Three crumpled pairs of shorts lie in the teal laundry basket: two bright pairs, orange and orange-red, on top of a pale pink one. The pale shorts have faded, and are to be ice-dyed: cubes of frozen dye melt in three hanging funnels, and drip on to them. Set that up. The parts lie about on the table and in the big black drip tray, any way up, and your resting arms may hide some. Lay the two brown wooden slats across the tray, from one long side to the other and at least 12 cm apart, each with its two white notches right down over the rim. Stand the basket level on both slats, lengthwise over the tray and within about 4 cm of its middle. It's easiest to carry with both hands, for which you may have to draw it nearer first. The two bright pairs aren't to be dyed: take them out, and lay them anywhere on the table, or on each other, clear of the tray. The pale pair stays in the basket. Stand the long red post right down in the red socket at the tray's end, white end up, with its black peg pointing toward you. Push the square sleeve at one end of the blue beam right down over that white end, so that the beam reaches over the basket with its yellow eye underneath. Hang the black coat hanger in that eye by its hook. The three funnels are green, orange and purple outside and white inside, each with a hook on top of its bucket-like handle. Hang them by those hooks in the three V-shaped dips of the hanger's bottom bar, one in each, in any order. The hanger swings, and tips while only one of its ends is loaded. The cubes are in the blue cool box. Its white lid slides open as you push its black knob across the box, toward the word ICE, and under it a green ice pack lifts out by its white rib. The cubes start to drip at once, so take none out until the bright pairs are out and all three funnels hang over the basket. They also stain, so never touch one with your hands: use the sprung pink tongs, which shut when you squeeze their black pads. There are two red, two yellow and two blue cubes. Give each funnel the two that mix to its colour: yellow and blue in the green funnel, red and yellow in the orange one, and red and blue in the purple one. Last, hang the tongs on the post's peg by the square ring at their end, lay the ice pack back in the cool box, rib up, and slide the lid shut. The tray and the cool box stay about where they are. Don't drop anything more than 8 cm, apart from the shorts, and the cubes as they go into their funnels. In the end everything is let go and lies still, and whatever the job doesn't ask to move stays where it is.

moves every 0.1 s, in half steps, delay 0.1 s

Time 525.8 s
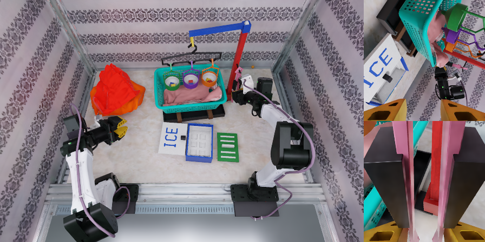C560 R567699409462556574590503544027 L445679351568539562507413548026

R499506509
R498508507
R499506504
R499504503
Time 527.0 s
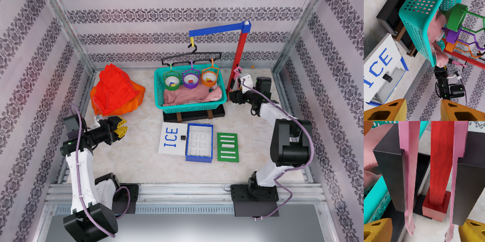C560 R567699411461555574589502545052 L445679351568539562507413548026

R501502496
R501502496
R505506479497496499500
R507508461497492499500
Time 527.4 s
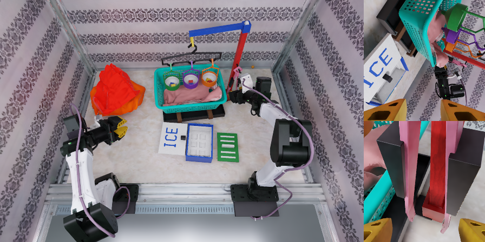C560 R567699411461555574589502545052 L445679351568539562507413548026

R517510445497492499500
R522512431495494498500
R528500430
R526496431
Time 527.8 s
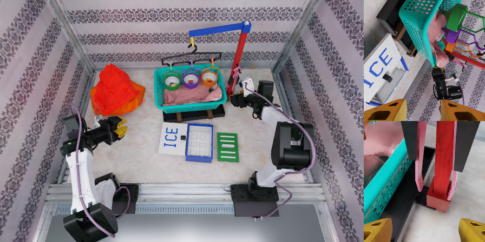C560 R568700406459555573588504547052 L445679351568539562507413548026

R525500427497494497500
R524508424492494496500
R522522414488492489500
R521534403483490483500
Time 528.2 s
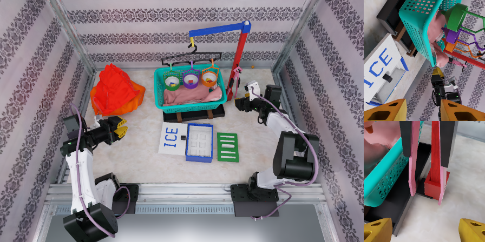C560 R573698398460554574588502547052 L445679351568539562507413548026

R499548403479482476490
R479556406474472473490
R459560415473464471494
R448562419470460470500
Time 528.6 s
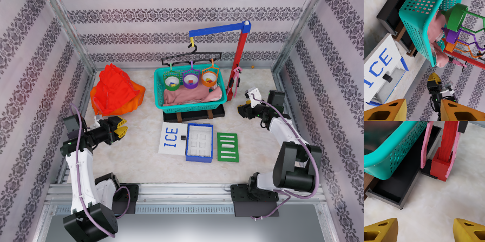C560 R573701389459561568585497553043 L445679351568539562507413548026

R447554421474458469500
R454546425475460466500
R464536428477460466500
R471528430479460465500
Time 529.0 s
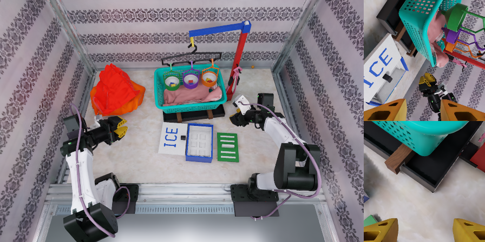C560 R561708380454573550569494572043 L445679351568539562507413548026

R479522429479460465500
R485522422478460463500
R492522418476460462500
R499522413475460460500
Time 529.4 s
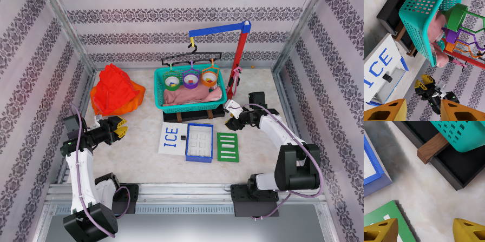C560 R556709374456581539554490583043 L445679351568539562507413548026

R506522411473462459500
R514522408471464459500
R524520407470462458500
R532518410471464459500
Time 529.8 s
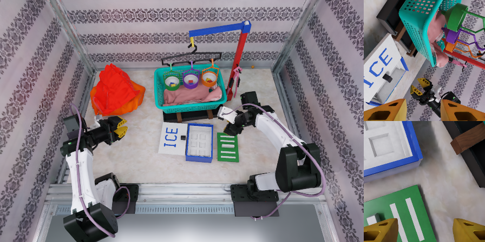C560 R553710365464590524535489593043 L445679351568539562507413548026

R532516423475470466500
R534512428477474470500
R535510432478476474500
R533504437479476476500
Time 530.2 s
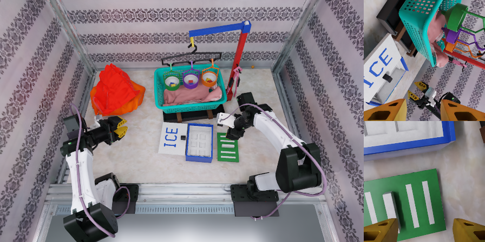C560 R555712360473595516522490597043 L445679351568539562507413548026

R530502441480478480500
R529500443481478481500
R529502443481480481500
R529500443481480481500
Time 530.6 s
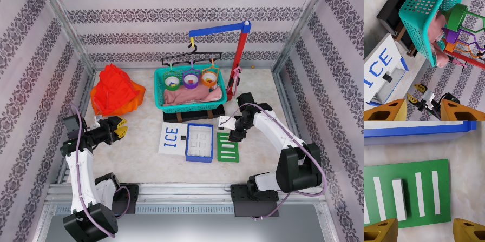C560 R557711357477597511514492599043 L445679351568539562507413548026

R527500446481482483500
R525498451482486485500
R522500454483490487500
R519500457483492489500
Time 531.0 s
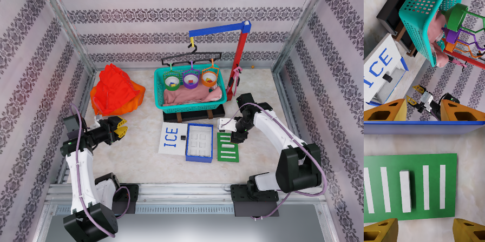C560 R558711355480598509510493599043 L445679351568539562507413548026

R517500458484492491500
R518500460484492491500
R518500460486492490500
R514500463487494492500
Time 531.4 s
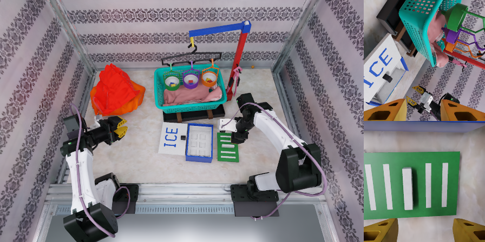C560 R559711354481598507508494600043 L445679351568539562507413548026

R512500468487496494500
R508500474490498497500
R505498483
R501498491
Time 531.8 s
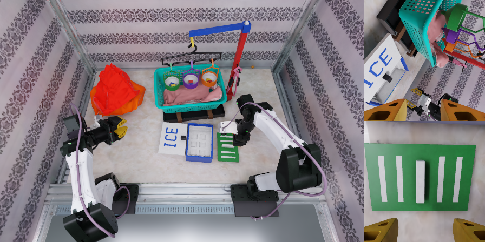C560 R560712351484599501505499600043 L445679351568539562507413548026

R501498497
hold
hold
hold
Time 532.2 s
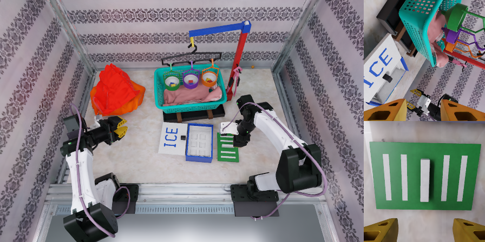C560 R560711350484599501505500600043 L445679351568539562507413548026

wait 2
R495522504
R489546506503502501500
R488564502
R487576498
R485570505500504500500
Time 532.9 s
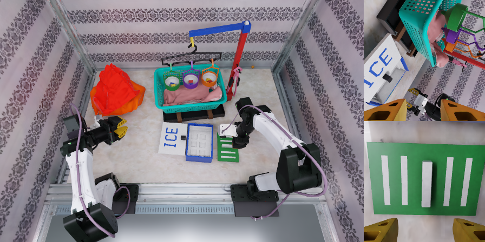C560 R560717349484599501504500600043 L445679351568539562507413548026

R485566512
R489550512
R493548509
R494546506
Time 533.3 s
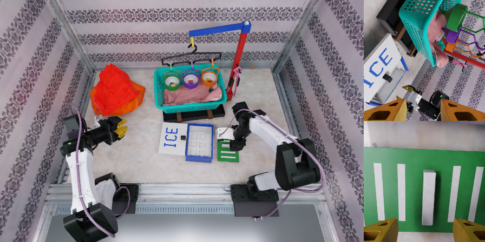C560 R558722349483599502504499600043 L445679351568539562507413548026

R492550503
R496544499496504499500
R496540499
R496540499
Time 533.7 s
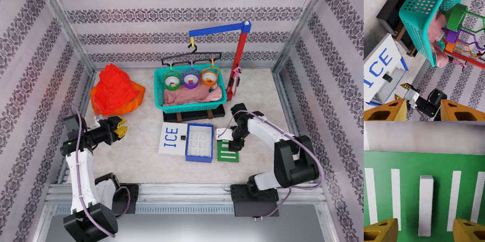C560 R557725350483599503504498600043 L445679351568539562507413548026

R495542498496506499500
R494544496496506499500
R494542496496506499500
R496536495496504499500
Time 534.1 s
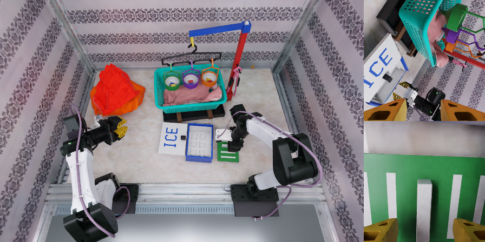C560 R557728351483599503504498600043 L445679351568539562507413548026

R499530496
R498526494
R500526494496504499500
R499526492496504499500
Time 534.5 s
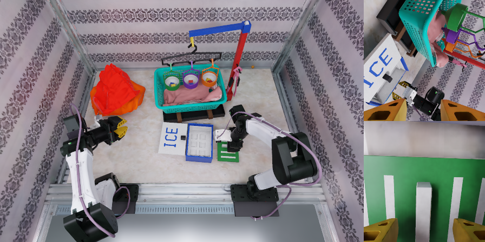C560 R557729351483599503504498600043 L445679351568539562507413548026

R499526492496504499500
R500522494496504499500
R499512498
R498504501
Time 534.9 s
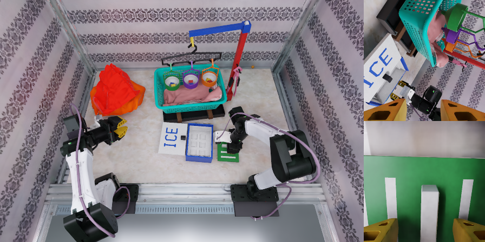C560 R557732350484599501505500600043 L445679351568539562507413548026

hold
hold
hold
hold
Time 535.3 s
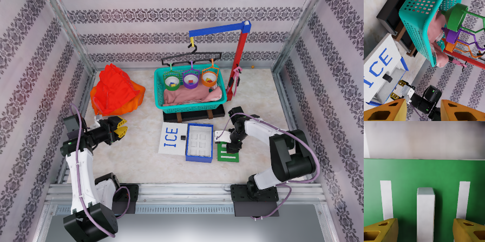C560 R557732350483599502506499600043 L445679351568539562507413548026

R499500498500500500460
R499500498500500500460
R499500498500500500481
R500500500500500500489
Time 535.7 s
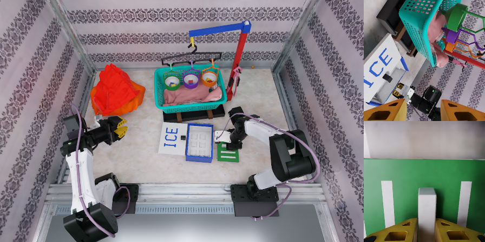C560 R557732350483599502506499600012 L445679351568539562507413548026

R500500500500500500489
R500500500500500500489
R505484483493500498490
R508468469486500496490
R508444469486500496490
R507420472489500498490
R506398475491496499490
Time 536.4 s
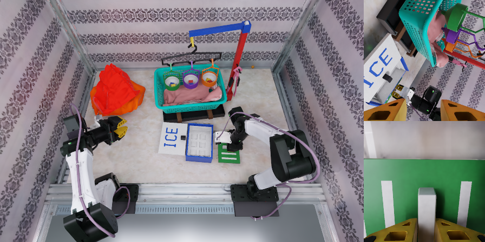C560 R557729347485599496506505600012 L445679351568539562507413548026

R505388477494494500490
R492386488498500507490
R478388499501508515490
R451410498498508520490
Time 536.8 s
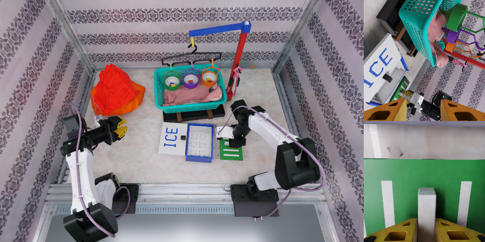C560 R557715348484599497507504600012 L445679351568539562507413548026

R423430493494506524490
R412450485489504523490
R409454483488504521490
R409454488490506520490
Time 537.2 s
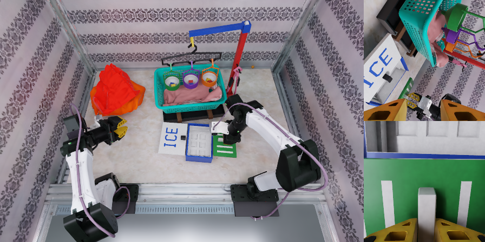C560 R547709348477597496506506600012 L445679351568539562507413548026

R406450491492508520490
R410462504492508518490
R421474516489508517490
R432486524490508514490
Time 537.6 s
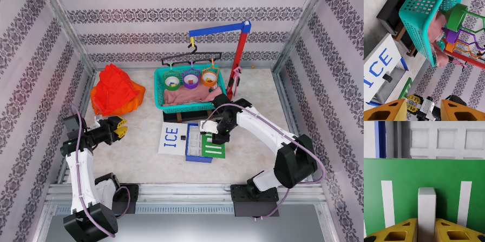C560 R533706346472596491507511599012 L445679351568539562507413548026

R439486526493506515490
R450478522499504515490
R455476522502502516490
R457476522502500516490
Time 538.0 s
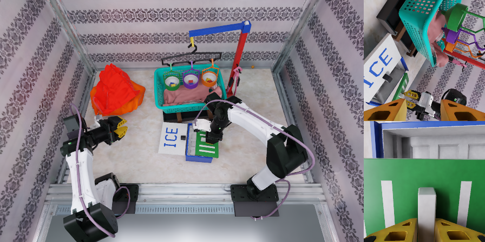C560 R528708348471595487509516598012 L445679351568539562507413548026

R457480522502500516490
R458482519501500515490
R458480519501500515490
R457478522501500515490
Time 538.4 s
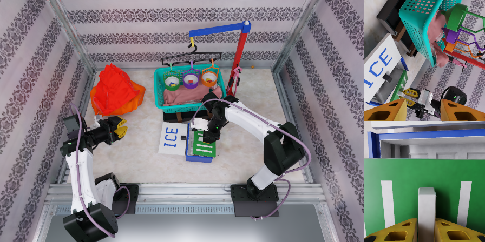C560 R526710348471594485509518598012 L445679351568539562507413548026

R457478524502500516490
R462478520503500516490
R469476515503500514490
R473474514503498514490
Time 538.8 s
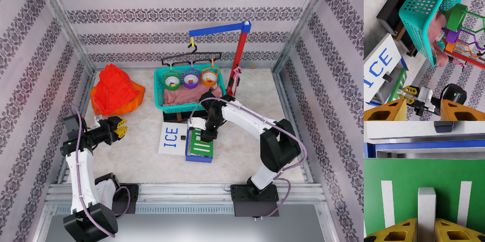C560 R524710350470594484509519598012 L445679351568539562507413548026

R475474513503498514490
R476474515505498513490
R476474515505498513490
R481476511504498511490
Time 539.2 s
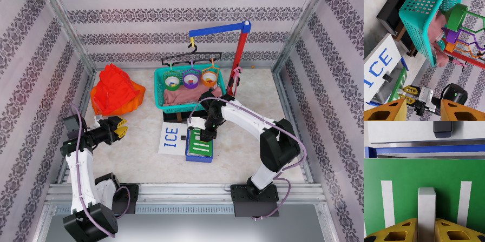C560 R522709351467593485509519598012 L445679351568539562507413548026

R487486507501500508490
R494494502
hold
hold
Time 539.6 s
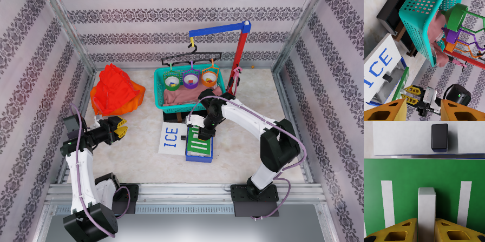C560 R520707351464592485508519598012 L445679351568539562507413548026

hold
hold
R498504507504500501490
R495508510
R494512513507498502490
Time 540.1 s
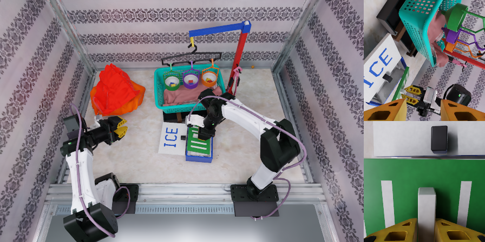C560 R520707352464592486508518598012 L445679351568539562507413548026

R497514510
R500518506
R504524501
R506526498
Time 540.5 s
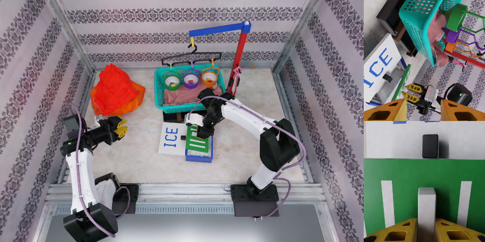C560 R518707354462592488507516598012 L445679351568539562507413548026

R508532493
R509536490496500495490
R511536490496500495490
R512534487496498495490
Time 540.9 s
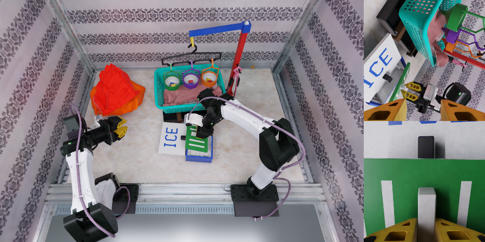C560 R518709354461592489507515599012 L445679351568539562507413548026

R514534485495496493490
R515534482494496494490
R520534484494496494490
R525532487494494494490
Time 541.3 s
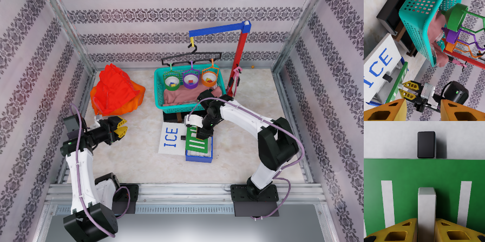C560 R518711354462592488507516598012 L445679351568539562507413548026

R523528488494494494490
R523526494496496495490
R524524496498498494490
R523522500498498494490
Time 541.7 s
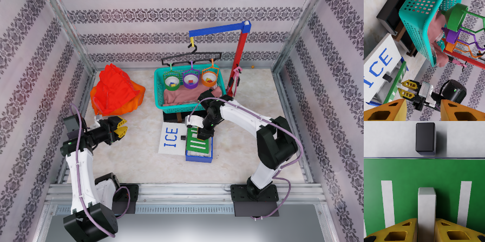C560 R520712354463592487507516598012 L445679351568539562507413548026

R523522500500498494490
R522526503500498494490
R524528506501500491490
R525532510503502490490
